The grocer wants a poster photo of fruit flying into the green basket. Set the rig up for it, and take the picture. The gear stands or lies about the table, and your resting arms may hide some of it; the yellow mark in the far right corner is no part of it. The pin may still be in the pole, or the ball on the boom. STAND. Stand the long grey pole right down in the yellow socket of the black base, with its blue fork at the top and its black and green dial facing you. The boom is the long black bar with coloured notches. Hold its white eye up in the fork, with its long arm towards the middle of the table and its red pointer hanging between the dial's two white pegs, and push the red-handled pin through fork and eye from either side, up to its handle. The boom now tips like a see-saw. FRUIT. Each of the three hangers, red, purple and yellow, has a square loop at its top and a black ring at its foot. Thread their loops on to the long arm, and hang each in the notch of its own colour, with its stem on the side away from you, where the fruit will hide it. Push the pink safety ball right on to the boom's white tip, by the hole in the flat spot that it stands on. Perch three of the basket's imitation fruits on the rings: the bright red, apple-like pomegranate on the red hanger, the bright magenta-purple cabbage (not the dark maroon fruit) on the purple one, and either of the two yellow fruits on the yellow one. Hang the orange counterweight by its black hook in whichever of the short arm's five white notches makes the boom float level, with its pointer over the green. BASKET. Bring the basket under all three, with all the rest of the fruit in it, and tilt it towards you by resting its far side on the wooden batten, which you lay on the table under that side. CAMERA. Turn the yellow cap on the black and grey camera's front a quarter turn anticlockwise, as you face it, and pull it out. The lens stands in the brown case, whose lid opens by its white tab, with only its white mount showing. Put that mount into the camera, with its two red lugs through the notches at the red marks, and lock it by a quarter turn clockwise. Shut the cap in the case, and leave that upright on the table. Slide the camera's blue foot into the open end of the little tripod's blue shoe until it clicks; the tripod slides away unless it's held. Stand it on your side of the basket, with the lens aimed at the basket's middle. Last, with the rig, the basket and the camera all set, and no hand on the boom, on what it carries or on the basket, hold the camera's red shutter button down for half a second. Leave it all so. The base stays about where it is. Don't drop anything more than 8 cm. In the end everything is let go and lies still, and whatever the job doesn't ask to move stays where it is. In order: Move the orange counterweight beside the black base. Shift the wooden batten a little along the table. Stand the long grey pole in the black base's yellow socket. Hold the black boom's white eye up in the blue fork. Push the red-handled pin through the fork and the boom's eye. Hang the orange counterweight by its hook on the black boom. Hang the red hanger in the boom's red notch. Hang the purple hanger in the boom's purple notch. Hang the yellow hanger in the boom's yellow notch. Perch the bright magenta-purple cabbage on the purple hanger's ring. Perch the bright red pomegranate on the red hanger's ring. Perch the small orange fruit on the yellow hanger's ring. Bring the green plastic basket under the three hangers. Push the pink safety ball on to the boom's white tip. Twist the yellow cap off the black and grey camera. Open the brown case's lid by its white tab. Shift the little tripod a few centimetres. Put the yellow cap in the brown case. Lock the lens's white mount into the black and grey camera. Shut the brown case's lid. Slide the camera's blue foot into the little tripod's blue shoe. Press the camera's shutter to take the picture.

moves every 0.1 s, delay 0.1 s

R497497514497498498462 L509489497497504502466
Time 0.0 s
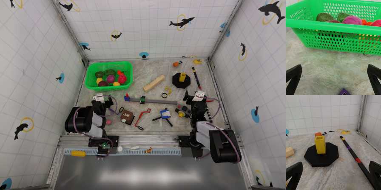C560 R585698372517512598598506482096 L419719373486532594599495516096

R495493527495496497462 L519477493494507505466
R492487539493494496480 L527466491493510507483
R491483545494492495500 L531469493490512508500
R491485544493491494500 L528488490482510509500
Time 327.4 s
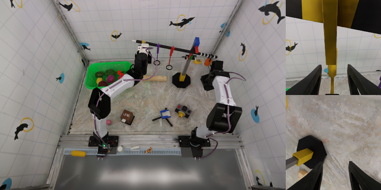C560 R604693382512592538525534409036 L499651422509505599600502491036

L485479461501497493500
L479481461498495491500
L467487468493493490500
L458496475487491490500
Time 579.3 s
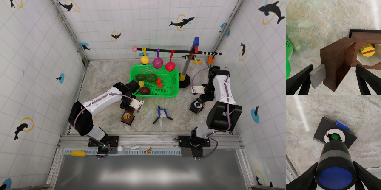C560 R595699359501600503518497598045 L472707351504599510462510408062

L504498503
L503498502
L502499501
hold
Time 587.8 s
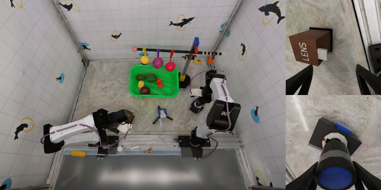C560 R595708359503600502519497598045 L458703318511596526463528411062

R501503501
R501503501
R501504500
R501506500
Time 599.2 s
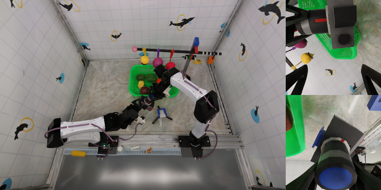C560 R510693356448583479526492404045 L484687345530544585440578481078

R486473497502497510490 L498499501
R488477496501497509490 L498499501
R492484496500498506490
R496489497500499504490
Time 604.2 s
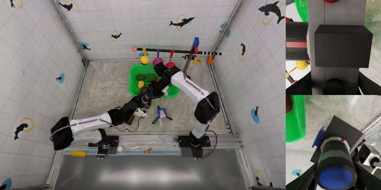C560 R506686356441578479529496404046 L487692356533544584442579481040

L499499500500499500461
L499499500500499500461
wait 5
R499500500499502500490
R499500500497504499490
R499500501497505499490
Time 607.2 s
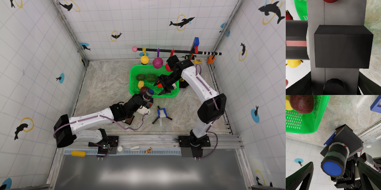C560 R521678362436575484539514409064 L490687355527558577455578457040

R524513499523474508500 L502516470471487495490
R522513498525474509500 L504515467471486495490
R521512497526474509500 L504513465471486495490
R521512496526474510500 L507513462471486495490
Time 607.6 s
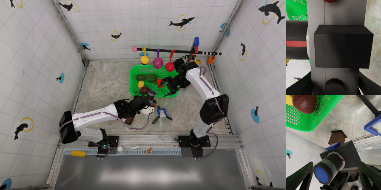C560 R529683362434573484554531421064 L494687349524572566469570435040

R520511497527474510500 L508513460471486496490
R519511496528475510500 L509513458471485496490
R517511495528475510500 L511513457470485497490
R516510495529476510500 L512514458470485497490
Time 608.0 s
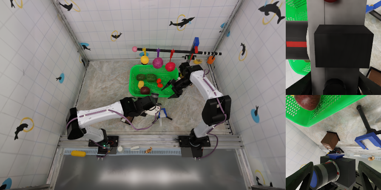C560 R534687361431571485563547438064 L501687342525581553483557420040

R516510495529477510500 L514515459470486498490
R515511495529477509500 L514517460470486499490
R514511495529478509500 L516518460470486500490
R513510495530478509500 L517519462470485501490
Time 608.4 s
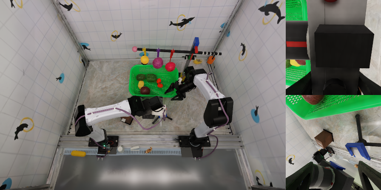C560 R539691359428568487567563461064 L510689334527589536499538407040

R513511495530479509500 L517520463470485502490
R512511496531479509500 L514520467472486503490
R511511496531479509500 L510520469473488504490
R511512496531480508500 L503517474478491505490
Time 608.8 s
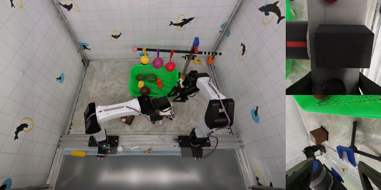C560 R543695357425566490566574487064 L519692328529594520515516402040

R511512495532480508500 L499514477481493506490
R510513495532481507500 L493510481486496506490
R510513495532481507500 L490508484489498507490
R510514494532481507500 L487508486491500507490
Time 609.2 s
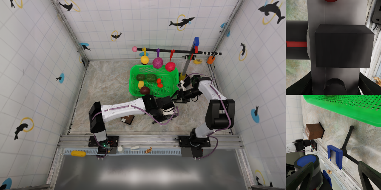C560 R546700355422562495561577517064 L523695325530595511523504403040

R510516494532481507500 L487508487492501507490
R510518493533481507500 L486508488493501508490
R509519492533481506500 L486508488493502508490
R509520490533482506500 L487507489494501507490
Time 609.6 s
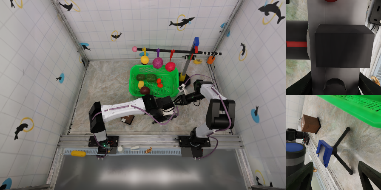C560 R549704353420560498554574541064 L523695325529595509524502403040

R509522489532482506500 L489506492495501506490
R508524486532482506500 L491504494497501505490
R508525484531482506500 L494502497499501503490
R506527480529482507500 L497501499
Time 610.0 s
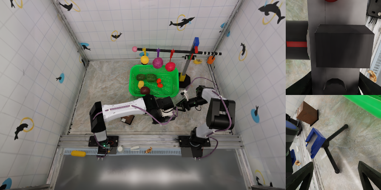C560 R552712348417556502542560568064 L520696322524597504523499403040

R504526480527484507500
R502521482523486506500
R501516484520488506500
R501512486517490505500
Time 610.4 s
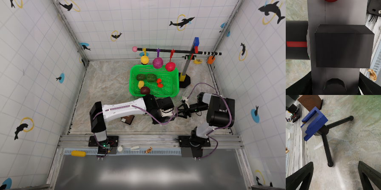C560 R554718343415552503531546583064 L520696322523597504523499403040

R500511486513491505500
R499509487511493505500
R499508488509494505500
R499505490506495505500
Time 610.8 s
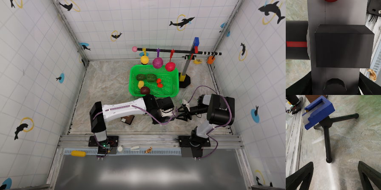C560 R554721340414550503525538589064 L520696322523597504523499403040

R499504490505496504500
R499504489505496504500
R499505487504496505500
R498504488503496504500
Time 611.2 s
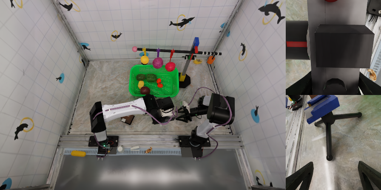C560 R554722339413549503523533591064 L520696322523597504523499403040

R498503490502497504500
R498501491501498504500
R498500492500498504500
R498500492500498504500
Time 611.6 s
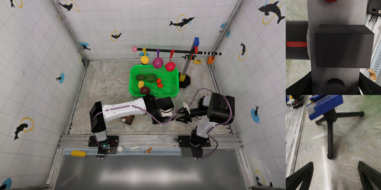C560 R554723338413549503521531593064 L520696322523597504523499403040

R498500492499498504500
R498499493499499503500
R498498494
R498497495
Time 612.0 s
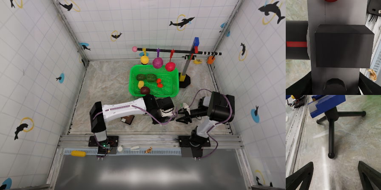C560 R554724337412547503519530593064 L520696322523597504523499403040

R498497497
R499498498
R499499498
R500499499
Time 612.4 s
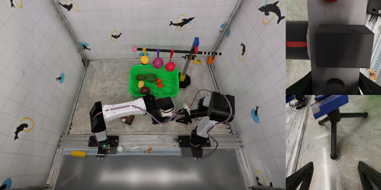C560 R554724336411546502519531593064 L520696322523597504523499403040

hold
hold
hold
hold
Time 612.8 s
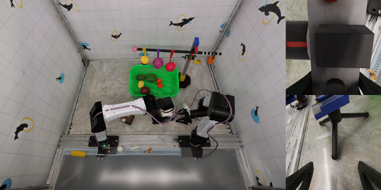C560 R554723336411546502519532593064 L520696322524597504523499403040

R490504501500500500476 L498503502
R481507501500500500476 L497505505
R478509502501500500487 L496505506
R480508508504501499500 L496504507501500500490
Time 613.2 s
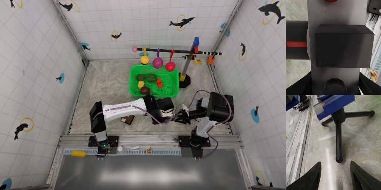C560 R549725332411545498516537591041 L519698322523597504522499402040

R485508514506503499500 L497503509
R487507515507503499500 L496503510
R489505515507503500500 L496502510
R490504515507502500500 L495501510
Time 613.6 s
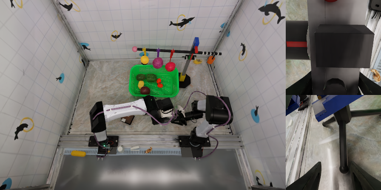C560 R545727332411546499518538591041 L519700323522597504521499402040

R491503514507501500500 L496501510501499499490
R490503514508501500500 L495501511
R492502513508501500500 L496500510
R493502513508500500500 L496499509502499499490
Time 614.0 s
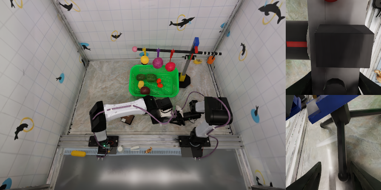C560 R543728333411545499519538590041 L518702324522597504520500402040

R494502513508500499500 L496498509
R496502512508500499500 L496497508
R497502510507500499500 L496496507
R499502510507499498500 L496495507
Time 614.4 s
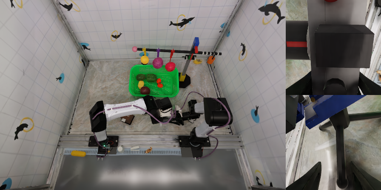C560 R541728334410544500519538590041 L518703325522597504520500402040

R499502509508499498500 L497495507
R499502509508499498500 L496495507
R499502509508499498500 L496495506
R499502508507499498500 L496495505
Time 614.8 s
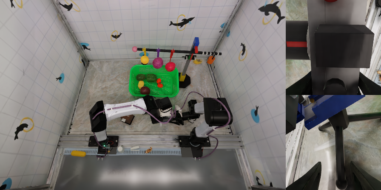C560 R541728334410544501519537591041 L518703325522597505520500402040

R500502507506499498500 L498495503
R501502505504500498500 L499495502
R501501503 L499497501
L499499501
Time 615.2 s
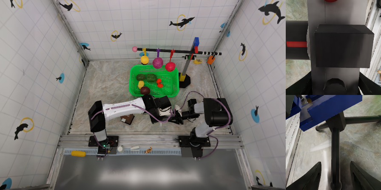C560 R541729336411545503519532593041 L517702326523597505521500402040

L500500501
hold
hold
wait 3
R500501499499500500460
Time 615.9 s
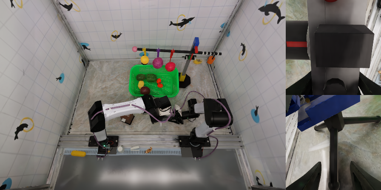C560 R541729336411545503519531593041 L517702326523597506521501402040

R500501499499500500460
R500500499499500501482
R500499499499500501488
R499499499499500501488
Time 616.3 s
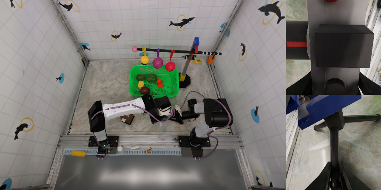C560 R541729336411546503519531593013 L517702327523597506521501402040

R500499499499500501488
R500499499
R499499499
R500499499
R500500499
R500500499 L501503502498500499490
R500499499 L502505504497500499490
R500499500 L502507504496500499490
L503508503496501498490
L504509500496502499490
L505510500497502499490
